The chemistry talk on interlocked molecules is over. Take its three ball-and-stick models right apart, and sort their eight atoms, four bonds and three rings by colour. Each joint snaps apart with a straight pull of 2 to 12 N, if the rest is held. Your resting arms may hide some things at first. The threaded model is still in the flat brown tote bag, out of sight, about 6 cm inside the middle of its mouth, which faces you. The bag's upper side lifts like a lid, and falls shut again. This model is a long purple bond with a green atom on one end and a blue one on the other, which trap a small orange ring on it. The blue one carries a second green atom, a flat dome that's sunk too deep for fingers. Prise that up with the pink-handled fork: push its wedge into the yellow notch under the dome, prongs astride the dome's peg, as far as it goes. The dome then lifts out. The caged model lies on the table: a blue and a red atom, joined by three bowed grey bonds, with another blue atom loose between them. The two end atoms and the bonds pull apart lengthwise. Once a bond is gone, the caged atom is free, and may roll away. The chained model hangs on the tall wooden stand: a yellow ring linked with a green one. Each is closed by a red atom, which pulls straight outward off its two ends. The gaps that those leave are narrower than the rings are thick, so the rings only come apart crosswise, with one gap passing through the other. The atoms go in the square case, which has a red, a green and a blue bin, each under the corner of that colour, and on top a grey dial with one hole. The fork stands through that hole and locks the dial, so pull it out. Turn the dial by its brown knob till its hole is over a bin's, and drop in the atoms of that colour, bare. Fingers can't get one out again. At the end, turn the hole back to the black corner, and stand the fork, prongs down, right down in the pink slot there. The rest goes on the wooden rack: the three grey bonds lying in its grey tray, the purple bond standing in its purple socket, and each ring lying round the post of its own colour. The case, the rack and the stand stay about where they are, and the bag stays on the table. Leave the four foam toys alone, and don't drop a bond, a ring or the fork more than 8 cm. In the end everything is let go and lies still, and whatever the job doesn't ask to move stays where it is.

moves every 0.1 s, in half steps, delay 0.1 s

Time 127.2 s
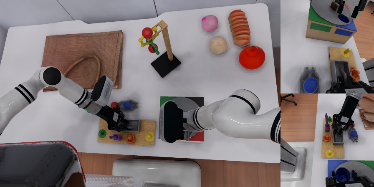C571 R481685265453589501501500600044e558583241 L439701269548581467493466406017e371612259

hold
hold
R485472510 L487468512503500497525
R469444519 L475434523507500496525
R453468534503496500500 L460454539513498491517
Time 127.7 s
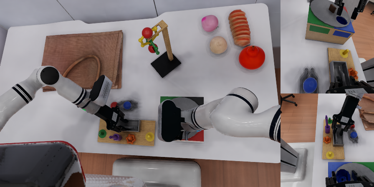C571 R479681266453588500502501600044e557582243 L438697270548581468492467406032e368611258

R450510537502494496500 L455492543519498488500
R441528536 L455510540518494490500
R434526534 L461506540518496487500
R436526533500496500500 L461506540516496485500
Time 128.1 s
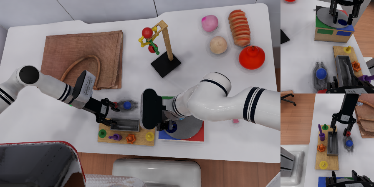C571 R469682273455589500500500600044e549585252 L430694278555580478490480402042e359610254

R437526532500496497500 L458508540515494487500
R437526532500496497500 L460508539516494488500
R436526533 L461508540518496487500
R442524531500496500500 L465506536515496487500
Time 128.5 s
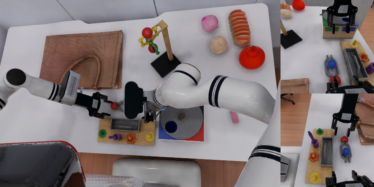C571 R457688281456590499498500600044e538591260 L422696286563577489490494401042e356611250

R459514518 L479502521509496492500
R467510514 L495498507
R469512517499498499500 L501496504
R469512517 L501496504
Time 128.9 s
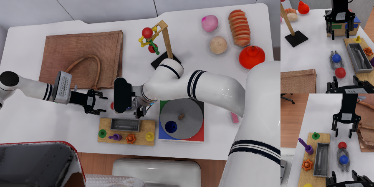C571 R450691284457590499496500600044e529594264 L418697289566575494491500400042e355612249

R474508513 L503496503
R481508509 L503496503
R484506509 L503496503
R487504506
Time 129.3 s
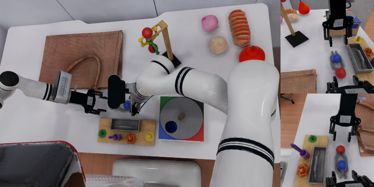C571 R445693287457590498496500600044e523596265 L418697290566575495491500400042e355612249

R488502508501500499500
R488504508
R490506509e485512498
R493504507e489512497
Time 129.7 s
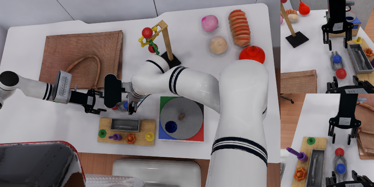C571 R443694288458591498496500600044e520597266 L418697290567574495491501400042e355612249

R496504501
hold
hold
R503500503
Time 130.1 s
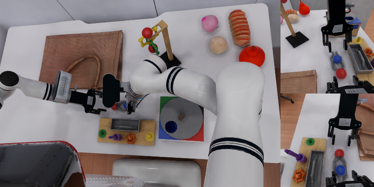C571 R441694289458591498495500600044e518598266 L418697290567574495491501400042e355612249

R503500503
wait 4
R494516500 L513514499
R489530499500502500500 L524524500500504500500
R482532495499504501500 L529526496499506499500
R482526492 L526520496
R489516494 L520510495
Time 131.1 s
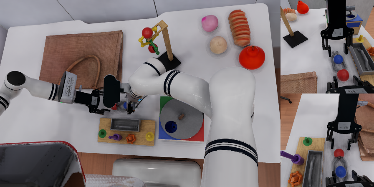C571 R440698290458591499497500600044e516601265 L421700290567574494490501401042e359613251

R490514495 L517508498
R493514498 L511512498
R492512497 L511512498
R490512495 L511512498
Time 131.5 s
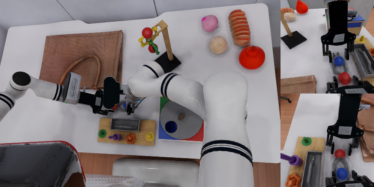C571 R439702289458591499498500600044e513603264 L424703290567574493490500401042e362614252

R490512495 L511510498
R490512495 L510510496
R492508497 L507508496
R495504497 L504506496
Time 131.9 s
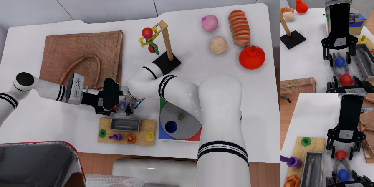C571 R438704289458591499497500600044e512604263 L426704290567574493490501401042e364614252

R496500498 L503504497
R497500500500502500460 L501502499500502503460
R497500500500502500460 L501502499500502503460
R497500497500498500468 L497504497501504501468
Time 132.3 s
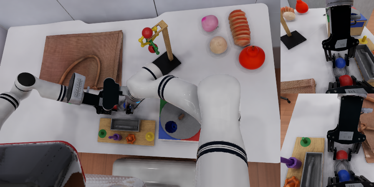C571 R437704289458591499499500600032e511604263 L427704290567574494490500400033e364615252

R497500497500498500470 L495504497500502500468
R499500499500500500470 L499502499499500501468
R500500500500502500470 L500502497
hold
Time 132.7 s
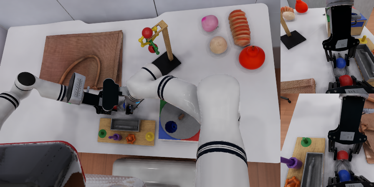C571 R437705289458591499498500600030e511605263 L427704290567574493489500401033e365615252

hold
hold
hold
R509470498
R516442494
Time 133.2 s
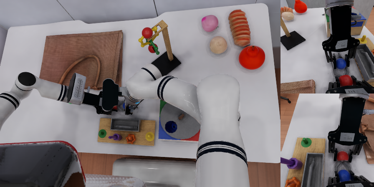C571 R437703288457590499498500600030e512604264 L427704290567574493489501401033e365615252

R523432498
R544450490
R558464478501500501490
R570474473
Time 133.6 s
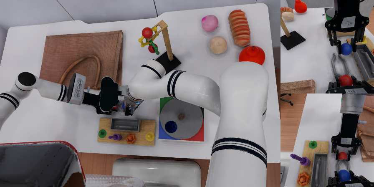C571 R441692285456590499497500600030e521597265 L427704290567574493489501401033e365615252

R547484487
R546486486500504500490 L499494499
R555480475 L497488497
R568478468501504501490 L500482497
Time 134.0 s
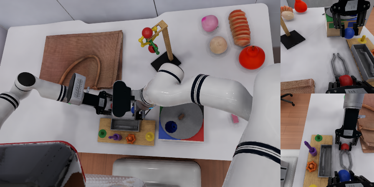C571 R451688280456590499498500600030e533594262 L426704289566574493489500401033e364615252

R548486484e547494469 L503486500
R546488483 L501488499
R552480475 L502484496
R567478467499502501490 L502482496
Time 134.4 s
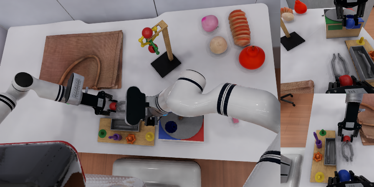C571 R461684275455589500499500600030e544591255 L426702288566574493489500401033e361614250

R546484483 L501488499
R545486484 L502490496
R544480480500502503490 L502488493
R549484477 L502488493
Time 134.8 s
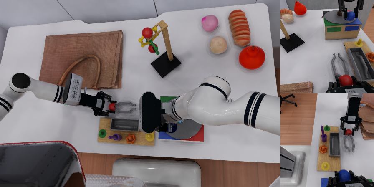C571 R469681271454589500499500600030e551586249 L426700287566574493489500401033e359614249

R543488483 L502490496
R531490486 L503492497
R519504494 L504494499
R509514498 L503496500
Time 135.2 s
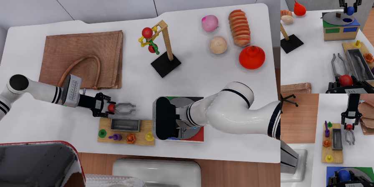C571 R478678266453589500500500600030e558582243 L426698286566574493489500401033e357614247

R507518496 L504496502
R504516496e502518487 L504496502
R503514497e502516487 L504496502
R503514497
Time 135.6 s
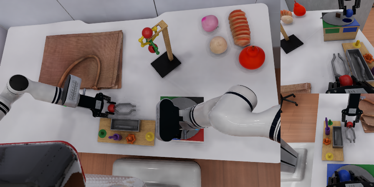C571 R479681266454589500500500600030e558584241 L426698286566574493489500401033e357614247

R503514497
R503514497499502501490
R500508497500502503515
R499502499500502500515
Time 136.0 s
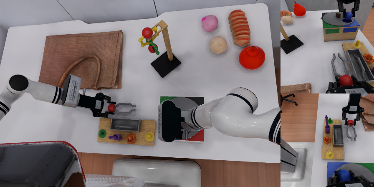C571 R480683266453588500500500600030e558585240 L426698286566574493489500401033e357614247

R499500499500502500514
hold
hold
hold
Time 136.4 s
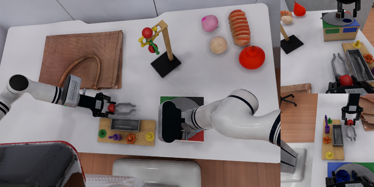C571 R480684266453588501501500600044e558586239 L426698286566574493489500401033e357614247

hold
hold
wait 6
R481474509499500499480
R462448515499500499480
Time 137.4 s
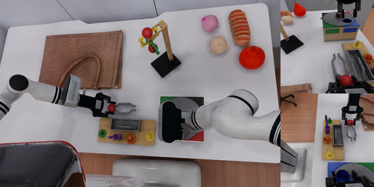C571 R479683265453588500502501600041e558586240 L426698286566574493489500401033e357614247

R445470528504496499487
R445512528503496497500
R436530525500496497500
R452518516
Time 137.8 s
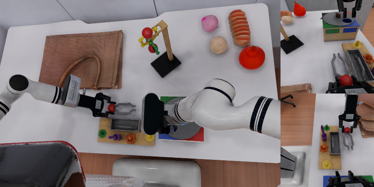C571 R469680270454589501502501600025e552587248 L426698286567574493489500401033e357614247

R452516516
R448526523500500497500
R432528526
R451516514
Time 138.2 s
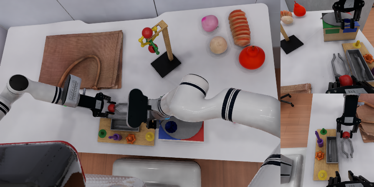C571 R461684274455589500503501600025e545592254 L426698286567574493489500401033e357614247

R453518513501498499500
R448526520502498496500
R432528523
R453518513
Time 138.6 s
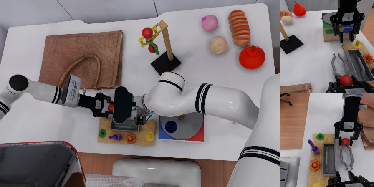C571 R449690278457590501502500600025e533598260 L426698286567574493489500401033e357614247

R458528508499498499500
R456542510
R464530505e458528498
R470528497e469528493
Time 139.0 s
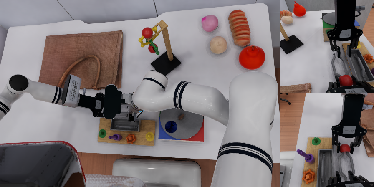C571 R442695281458591501502500600025e524601262 L426698286567574493489500401033e357614247

R480538499
R485534498
R490514495500500500474
R497504497500500500474
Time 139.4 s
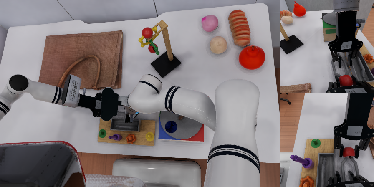C571 R438701281457590500501500600020e518606261 L426698286567574493489500401033e357614247

R500502500500500500486
R500500500500500500494
R500500500500500500494
R500500500500500500494
R510500499
R521500500
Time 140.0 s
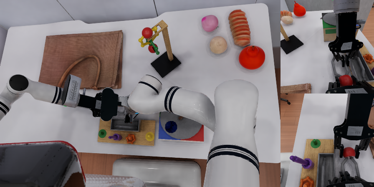C571 R438702281457590501501500600007e518606260 L426698286567574493489500401033e357614247

R520500501
R523504501 L496504501
R527504500 L493506501
R530504500 L493506501
